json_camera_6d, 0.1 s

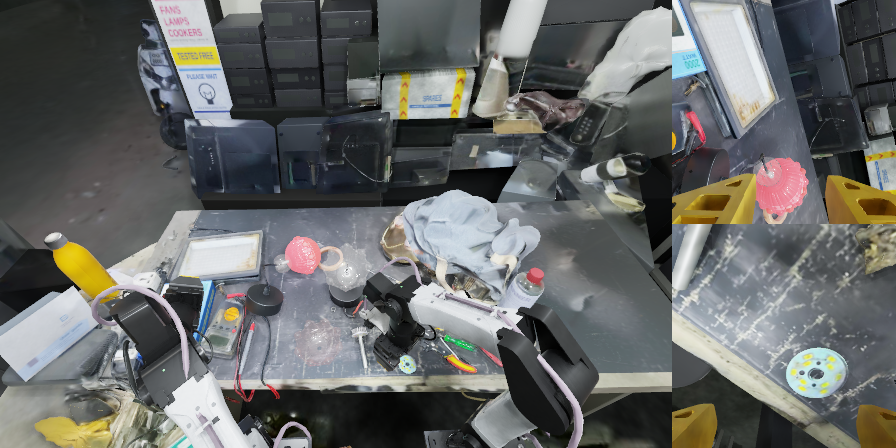R 149 311 766, 5 72 69, 72 -50 48, 61. L -304 138 645, -24 -33 91, 25 -93 -27, 31. Camera 842, -3 -70 -71
{"right": {"position": [0.149, 0.311, 0.766], "rotation": [-0.691, -0.478, 0.542, 0.721, -0.504, 0.475], "gripper": 0.061}, "left": {"position": [-0.304, 0.138, 0.645], "rotation": [-0.938, -0.166, -0.305, 0.253, -0.928, -0.273], "gripper": 0.031}}

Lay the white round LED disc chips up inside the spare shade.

{"right": {"position": [0.169, 0.310, 0.764], "rotation": [-0.559, -0.584, 0.588, 0.829, -0.410, 0.380], "gripper": 0.062}, "left": {"position": [-0.304, 0.138, 0.645], "rotation": [-0.938, -0.168, -0.303, 0.254, -0.928, -0.272], "gripper": 0.030}}
